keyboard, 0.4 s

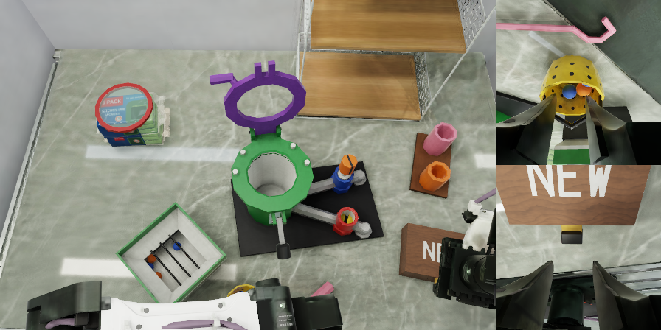R 348 785 118, 5 97 24, 98 0 -21, 44. L -10 803 79, -1 100 1, -75 0 -66, 31. Camera 869, -3 90 43, 100 3 0

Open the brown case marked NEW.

R> f18 w4 L> x1
